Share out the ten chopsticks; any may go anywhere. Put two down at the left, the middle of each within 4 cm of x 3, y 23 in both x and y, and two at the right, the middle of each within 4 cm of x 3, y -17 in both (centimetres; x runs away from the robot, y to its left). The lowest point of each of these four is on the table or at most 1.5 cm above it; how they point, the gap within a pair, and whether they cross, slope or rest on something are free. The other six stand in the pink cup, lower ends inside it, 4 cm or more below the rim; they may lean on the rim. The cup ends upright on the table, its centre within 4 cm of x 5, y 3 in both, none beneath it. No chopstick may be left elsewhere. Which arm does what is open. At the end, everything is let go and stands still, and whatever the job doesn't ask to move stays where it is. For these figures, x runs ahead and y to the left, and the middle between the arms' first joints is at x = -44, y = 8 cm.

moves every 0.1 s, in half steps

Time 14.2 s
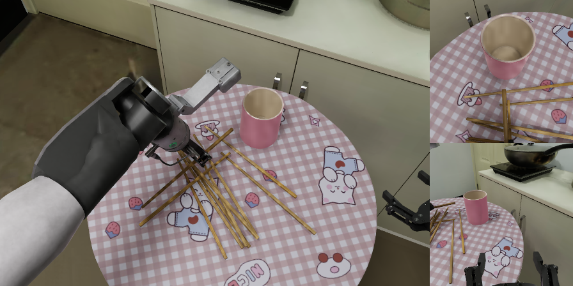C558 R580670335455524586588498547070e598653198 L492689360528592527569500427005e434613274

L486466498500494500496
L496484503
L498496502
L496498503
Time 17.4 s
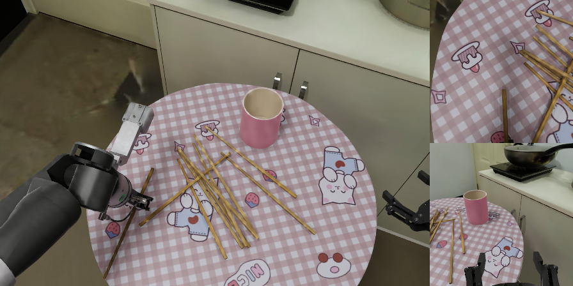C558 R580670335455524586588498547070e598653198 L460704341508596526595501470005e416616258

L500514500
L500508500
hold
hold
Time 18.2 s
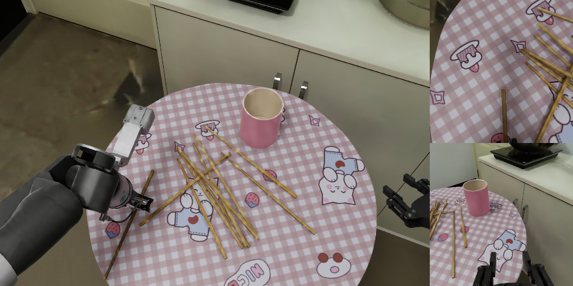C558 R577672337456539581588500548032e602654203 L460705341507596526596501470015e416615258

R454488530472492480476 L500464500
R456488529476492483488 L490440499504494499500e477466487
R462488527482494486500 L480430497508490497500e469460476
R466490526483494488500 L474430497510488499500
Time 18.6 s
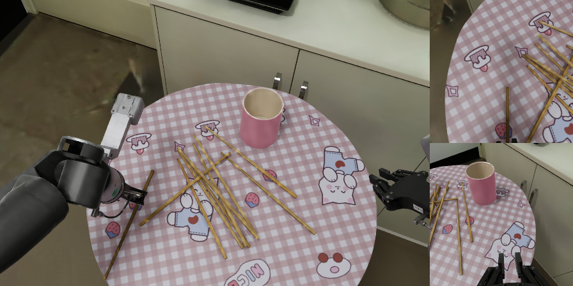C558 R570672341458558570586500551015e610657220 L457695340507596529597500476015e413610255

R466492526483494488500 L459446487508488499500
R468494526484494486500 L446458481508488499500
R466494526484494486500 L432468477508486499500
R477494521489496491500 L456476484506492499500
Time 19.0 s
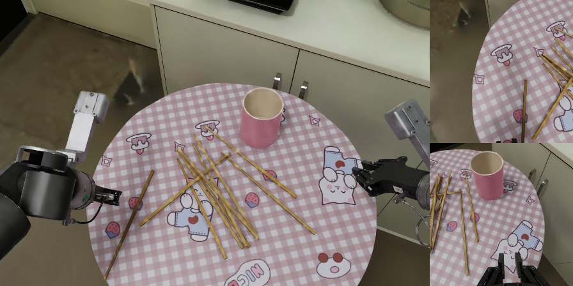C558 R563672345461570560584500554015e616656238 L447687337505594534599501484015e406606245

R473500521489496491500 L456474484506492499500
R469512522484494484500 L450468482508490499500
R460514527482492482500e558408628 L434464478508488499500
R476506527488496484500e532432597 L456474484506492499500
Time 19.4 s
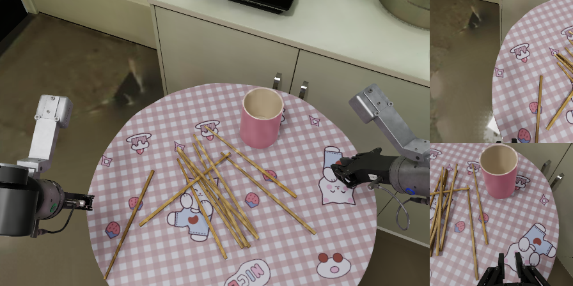C558 R555675347463578551582502557015e628643254 L438683333503592538600500490015e402604237

R472506531496494487500 L465474492506492501500
R450514532495492493500 L469470492504494501500
R436520530493492495500 L461464493506492501500
R457510525497494496500 L474474495504494499500
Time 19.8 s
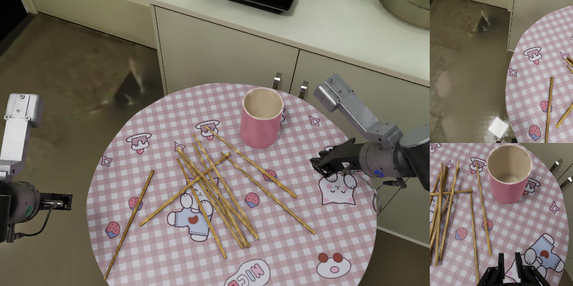C558 R546678353466583544579500561015e624639270 L430677331501591541600501496015e400602231

R455510525499494496500 L492488497
R444518525495492495500e464486558 L502494500
R434522528493490495500e457482567 L502496500
R459508525499494496500 L502496500
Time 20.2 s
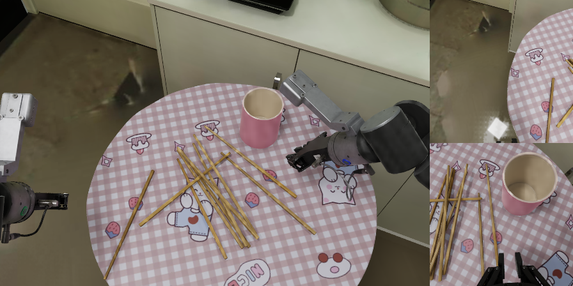C558 R536683358467586539576499565015e617637281 L429676331501591542600500497015e400602230

R455510523498494498500 L502496500
R444520525495492495500 L502496500
R432526526493490495500e444476561
R455512523497494496500e466470546
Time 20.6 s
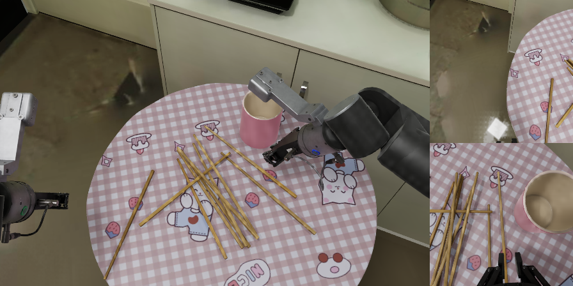C558 R525687362467588534572500569015e609635289 L429676331501591542600500497015e400601230

R471518519497496496500
R476530517497494496500 Le500488502
R474536511497494496500 Le500488502
R481524510e483474524
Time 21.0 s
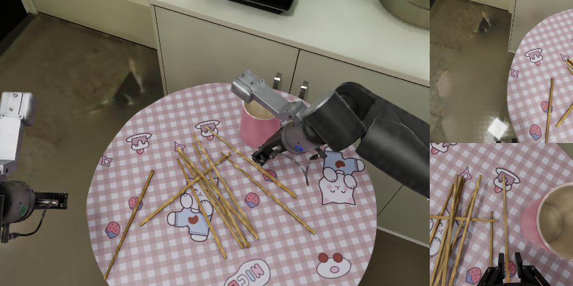C558 R520693364468590531570500572015e604632294 L429676331501591542600501497015e399600230

R487520504498498498500e491470521
R501518508
R501518506498498498500
R496516501
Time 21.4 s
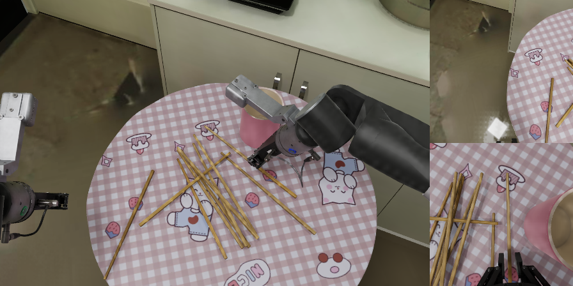C558 R520697365469590529569500573015e602628296 L429676331501591542600500497015e399600230

R498510504e497480512
R496510499500498498500e498476514
R505512507
R503512504
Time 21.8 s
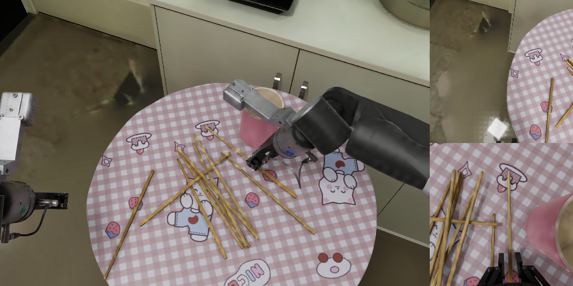C558 R519699365470591529568499573015e602625298 L429676331501591542600500497015e399600230

R500508500
R498504500e498492504
hold
hold
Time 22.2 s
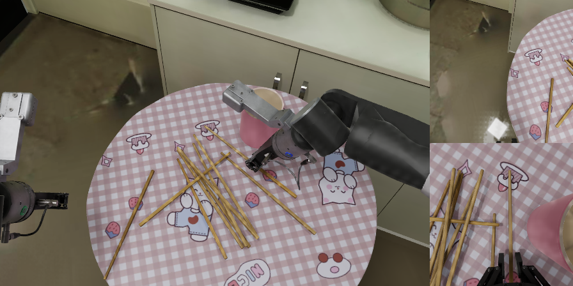C558 R519700365470591529568499573015e602625299 L429676331501591542600500497015e399600230

hold
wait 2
R504508501498500500500
R506516501
R506514501
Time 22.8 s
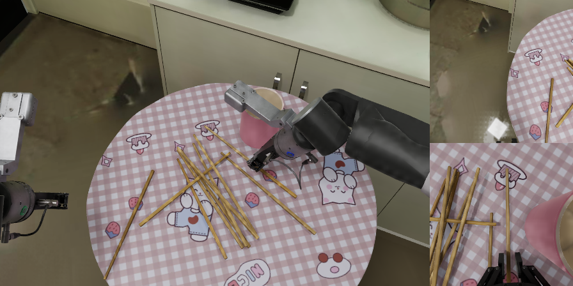C558 R520702365470591528568500573015e601625299 L429676331501591542600500497015e399600230

R501512496
R501516496e499490506
R501518496e497488506
R504514502
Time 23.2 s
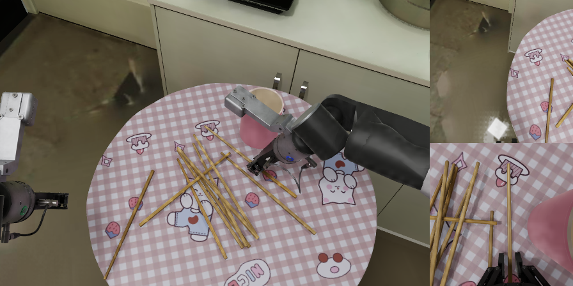C558 R520705365470591528568500573015e601624299 L429676331501591542600500497015e399600230

R502512502
R500508498
R499506496
R499506496
R501506496
R501506496
R501506494
R501504494
R501504496
R501504496
R501504496
R501504496
R501504496
R501504496
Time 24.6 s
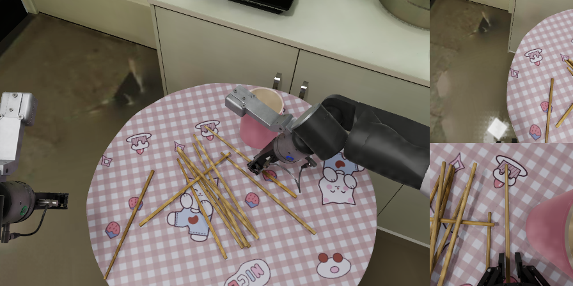C558 R520705366470591529568500573014e601624299 L429676331501591542600500497015e399600230

R501504496498500500485
R501504494498500500485
R501502496498500500494
R502500496
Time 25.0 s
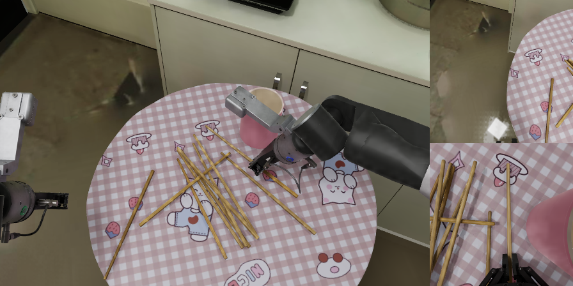C558 R520706365470591528568500573004e602624299 L429676331501591542600500497015e399600230

R500484498502500502500
R500466500505500507500
R498428512514502514496
R500400516520502519496e554474485
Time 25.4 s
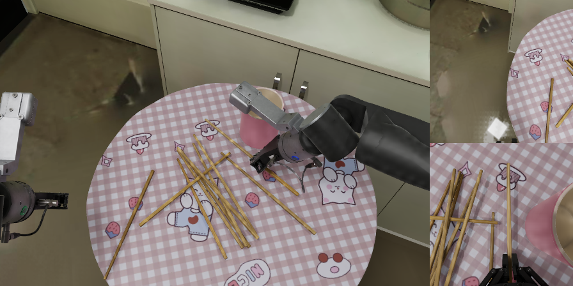C558 R520698365464588533568500573004e607622297 L429676331501591542600500497015e399600230

R497386520523502523496e559474479
R498380528525504525496
R498382532527504528496
R498390532529502526496
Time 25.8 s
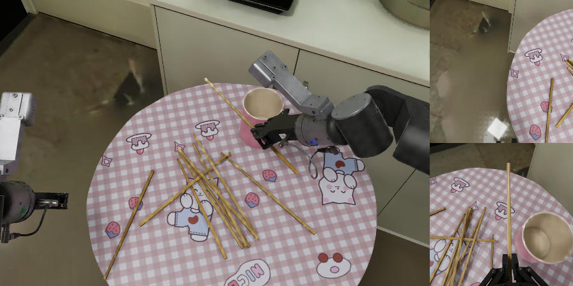C558 R519678369452575545569501572004e616618293 L429676331501591542600500497015e399600230

R500408530525502523496
R498422530521502523496
R501454520513502512496e512510487
R503482508506502503496e503510492
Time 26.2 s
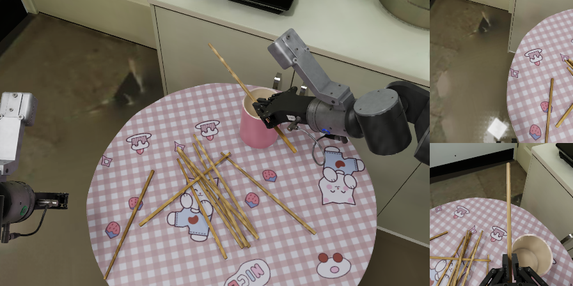C558 R519664374444561556570500571004e621618290 L429676331501591542600500497015e399600230

R498492500
R498492502
R499492504
R499492504
R499492504
R499494504
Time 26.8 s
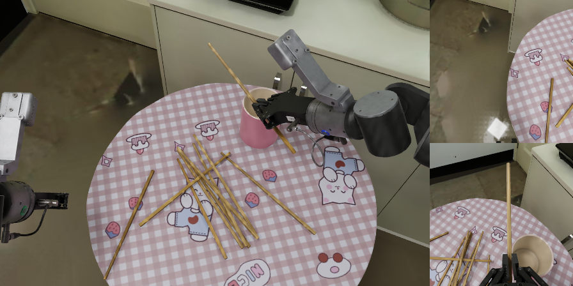C558 R518664373443560556570500571004e621618289 L429676331501591542600500497015e399600230

R500494502
hold
hold
hold
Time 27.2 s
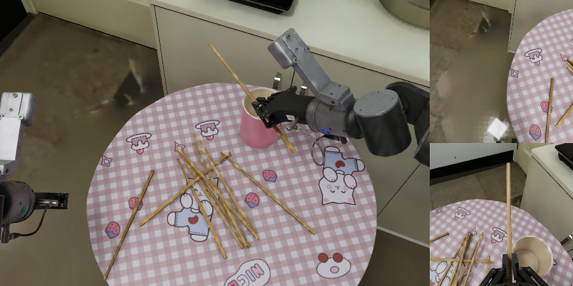C558 R518663374443560556570500571004e621618289 L429676331501591542600500497015e399600230

hold
R499486508505500507496
R498470514511500511496
R497456524516502516496
R494446533521502523496
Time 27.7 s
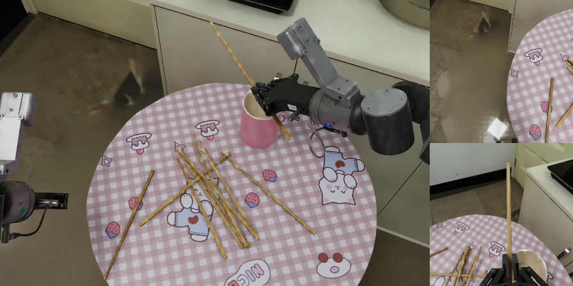C558 R517654378438548563571500571004e622619288 L429676331501591542600500497015e399600230

R493450541523502525496
R496460546523502523496
R492468549523502523496
R487474553523502523496
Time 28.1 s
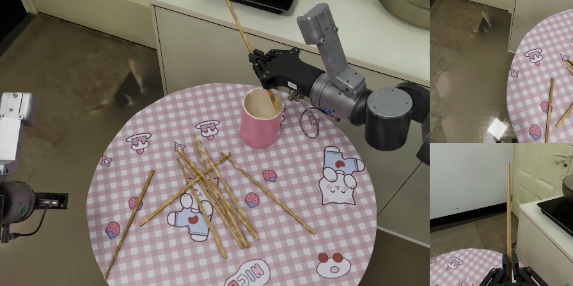C558 R515644388433523570572499569004e621622288 L429676331501591542600500497015e399600230

R492492549523502523496e465546504
R495506542523502525496e462552501
R508548515517502522496
R517574492514502516496
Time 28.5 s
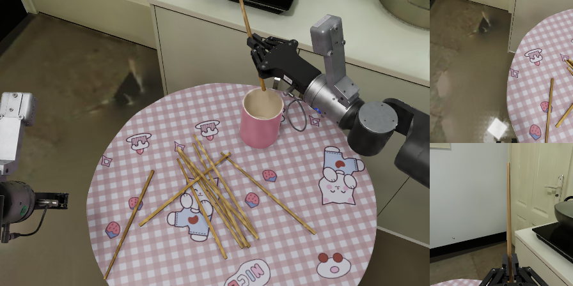C558 R516644394432498573573499568004e615630288 L429676331501591542600500497015e399600230

R518572488509502509496
R514570484503500504496
R515570480503500504496
R517578476501500504496
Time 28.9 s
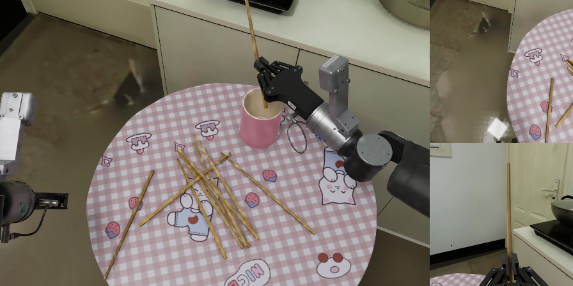C558 R520656391433490573574500568004e613636285 L429676331501591542600500497015e399600230

R510554483
R508544487e492524485
R508540487502500500496e488526484
R510548487
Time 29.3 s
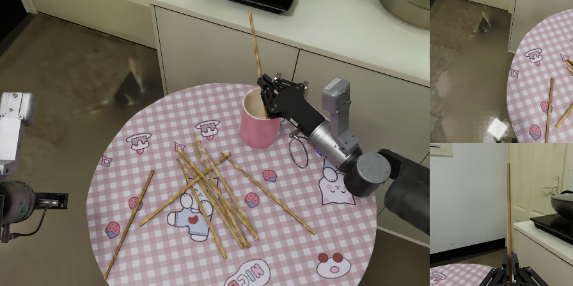C558 R522665389433489573574499567004e611641282 L429676331501591542600500497015e399600230

R505536491500500500496
R503526492
R503526492
R501526490
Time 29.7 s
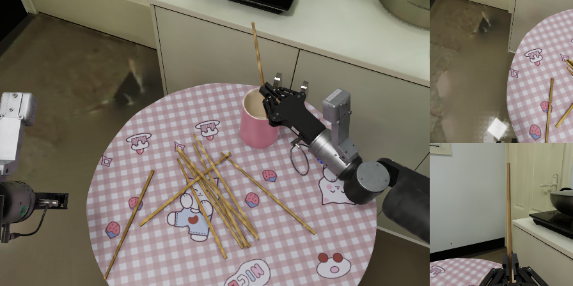C558 R523669388433488573574499567004e610642281 L429676331501591542600500497015e399600230

R501522492500498500496
R499516494
R501518494
R501518492
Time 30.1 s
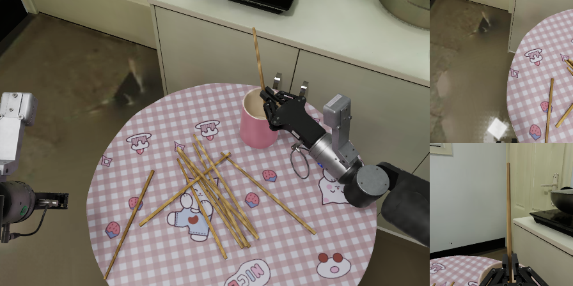C558 R523671387433488573574499568004e609643281 L429676331501591542600500497015e399600230

R501520492
R501514496
R499510496
R498506498
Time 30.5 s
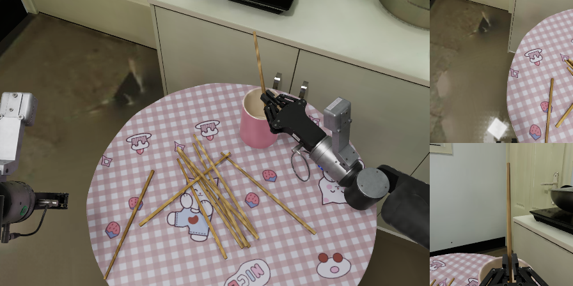C558 R524673387433488573574499568004e609644281 L429676331501591542600500497015e399600230

R498506498
R498506498
R499504496
R498504498
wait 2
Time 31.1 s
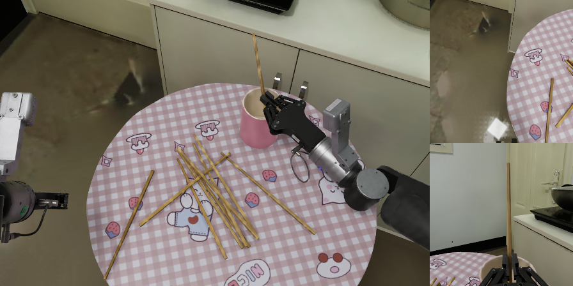C558 R523673387433488573573499568004e609644281 L429676331501591542600500497015e399600230

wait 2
R500500498500500502514
R500500498500500502511
R512500487500500500508
R523496477
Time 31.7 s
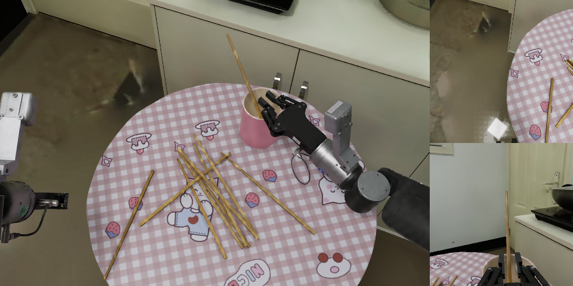C558 R524673385432488573573500568014e611643280 L429676331501591542600500497015e399600230

R524494467489502489500
R517490458476502479500
R491474461475498477500
R470472470477498477500
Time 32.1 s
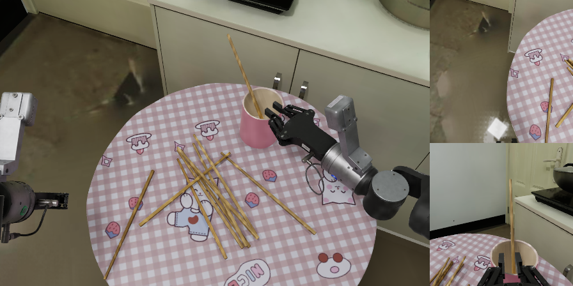C558 R525673378433511574574500567014e622636277 L429676331501591542600500497015e399600230

R448468477477498477500
R438470480477498477500
R432480477478500479500e475502525
R429492473478500479500e460514527
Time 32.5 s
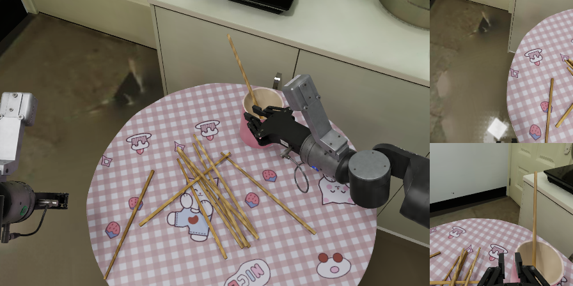C558 R515672373438537570574499567014e620633281 L429676331501591542600500497015e399600230

R448494479485498490500
R452496484487500490500
R450520480482504484500
R444512477485500488500
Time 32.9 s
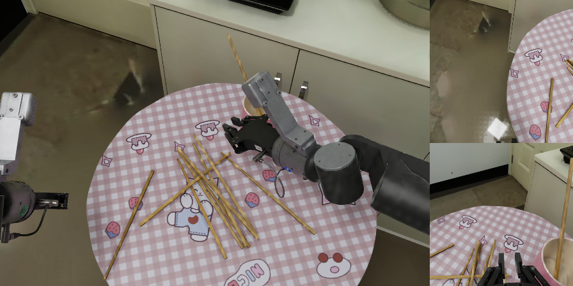C558 R505674369443551565575500566014e612635286 L429676331501591542600500497015e399600230

R448522479485498488500
R452536484482502484500
R450534482484502486500
R451538486482500486500
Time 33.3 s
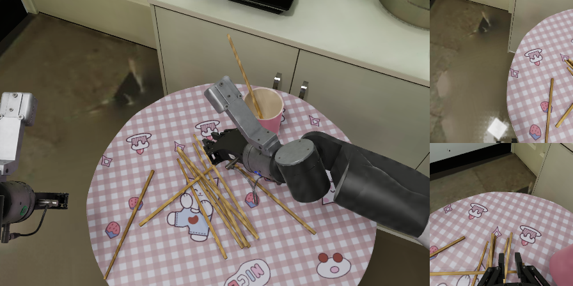C558 R496682365450565557575500566014e601638291 L429676331501591542600500497015e399600230

R459546489478502481500
R472528496485502488500e442512509
R476520499485500488500e444506509
R482530500480502485500
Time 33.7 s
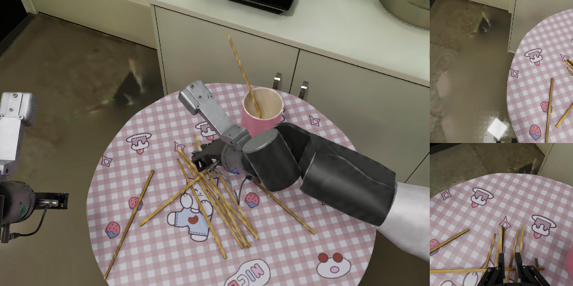C558 R491690363459578548576500565014e589639294 L429676331501591542600500497015e399600230

R480520501483502488500
R485512506487502488500
R489514505487502488500
R489510505489502491500
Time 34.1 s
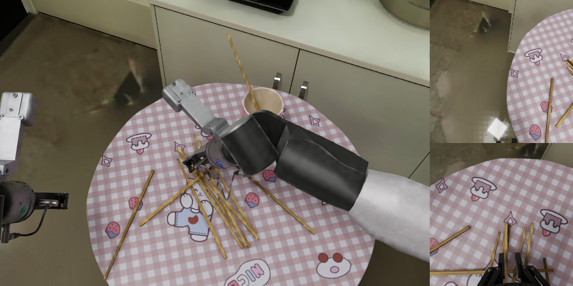C558 R488695363467586539576500565014e579637297 L429676331501591542600500497015e399600230

R491508505491502493500e473470521
R493504505495502495500e485470520
R501504510495502491500
R497508506491502491500
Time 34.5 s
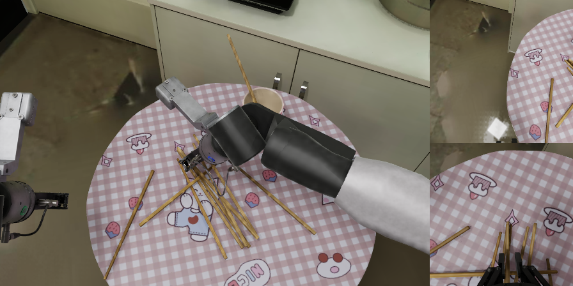C558 R487697363472590534577500564014e574633299 L429676331501591542600500497015e399600230

R494508503493502493500
R496502503e487480510
Re499482510
R505496509
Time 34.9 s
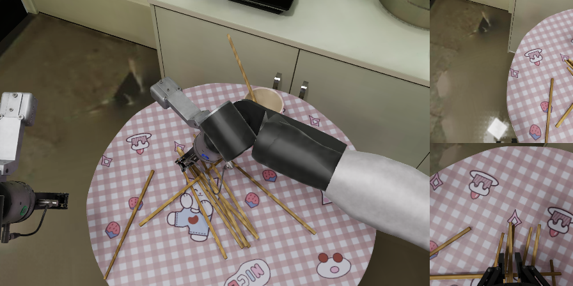C558 R486698363474591532577500563014e571630301 L429676331501591542600500497015e399600230

R503498504
hold
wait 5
R500508500
R500516500
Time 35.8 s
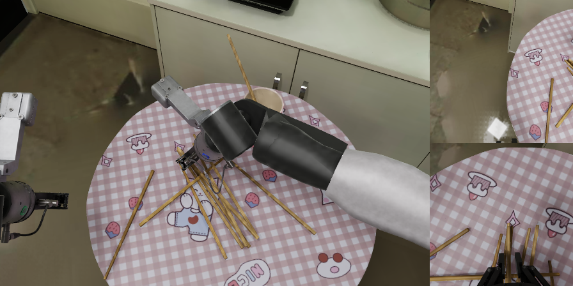C558 R487698364474591533578500563014e571630301 L429676331501591542600500497015e399600230

R502516500
R501516496e501488506
R499516496e501486508
R506514503
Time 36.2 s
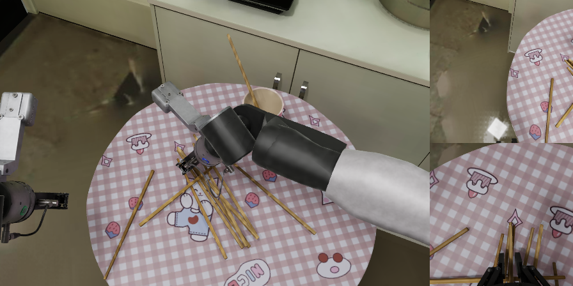C558 R487701363474591532578500563014e571629302 L429676331501591542600500497015e399600230

R503514504
R502514502
R500508498
R499504496
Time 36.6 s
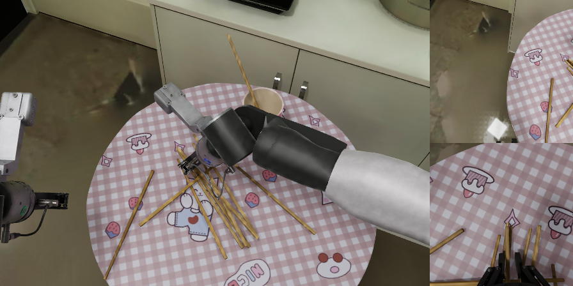C558 R487703364474591532578500563014e571629302 L429676331501591542600500497015e399600230

R499504496
R498502498
hold
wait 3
R500502500500500500485
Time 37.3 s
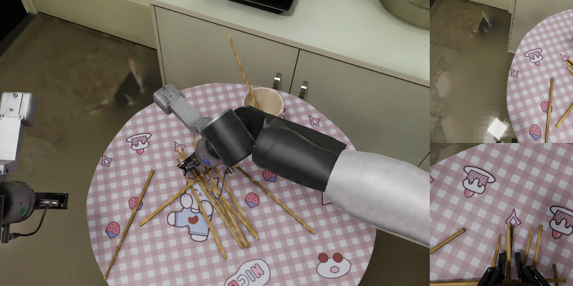C558 R487703364474591532578500563010e571629302 L429676331501591542600500497015e399600230

R500504498500500500485
R500504498500500500494
R500504498500500500495
R500486500502498502495e511488507
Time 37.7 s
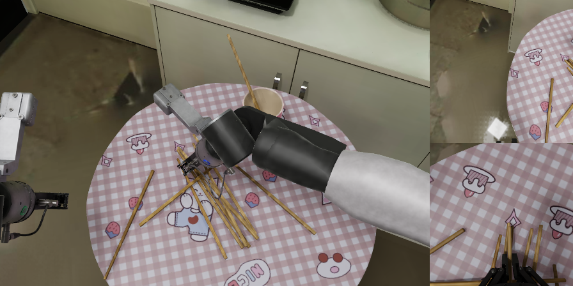C558 R487703364474591532578500563005e571629301 L429676331501591542600500497015e399600230

R500466500503498504495e521484509
R503430508511500507495
R500406512517500512495
R500392514518498514495
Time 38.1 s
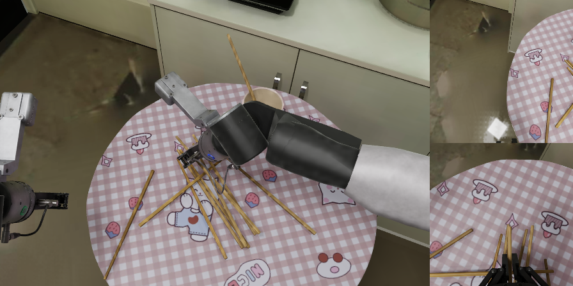C558 R487690364468587539577500564005e579626303 L429676331501591542600500497015e399600230

R504388517520498517495
R507384523522500519495
R511388526524500519495
R511402526522500517495
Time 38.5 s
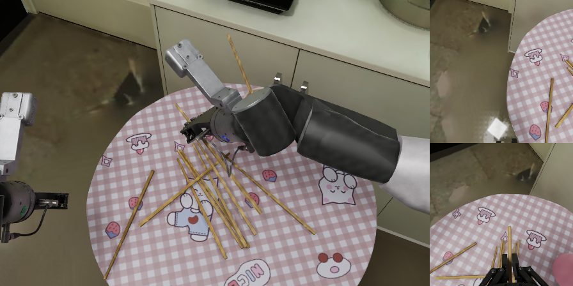C558 R488669368458575551577500564005e589623303 L429676331501591542600500497015e399600230

R509418521518498514495
R506454515511498507495
R505482509e504504497
R502494502e498508498
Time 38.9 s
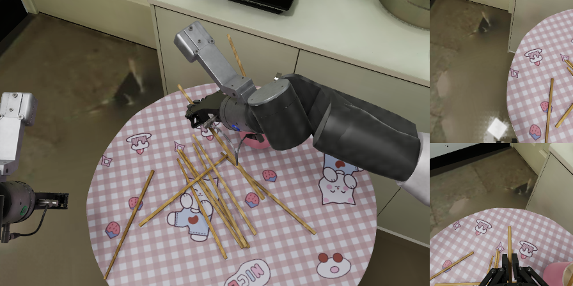C558 R489661370454570555576499565005e593622303 L429676331501591542600500497015e399600230

R498496498
R498496498
R498496500
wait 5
R503480506503500504495
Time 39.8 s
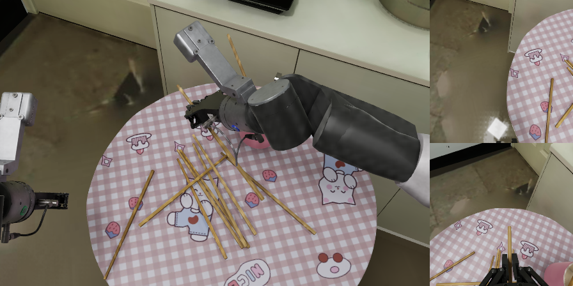C558 R489660370453569555576499565005e593623302 L429676331501591542600500497015e399600230

R506462513509500509495
R515430528518500516495
R522410537526498521495
R530402550529498524495
